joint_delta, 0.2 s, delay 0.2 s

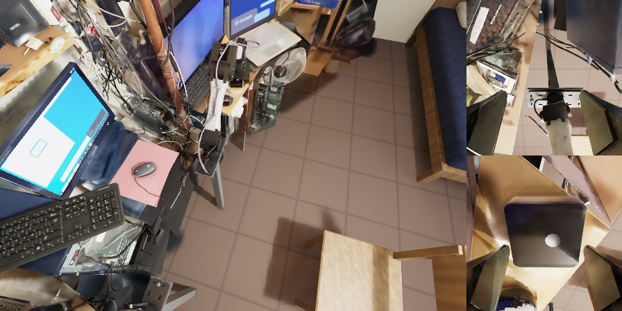R joints -87 137 102 -35 -5 -11, 33 -811 -34, 11 -34 -93, -97 -26 -2, 87. L joints 16 70 99 -93 7 15, 187 353 305, 46 0 -89, 1 -100 0, 87. Camera -231 108 885, 14 -44 -89, -96 -29 0

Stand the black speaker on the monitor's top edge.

R503517508540499499500
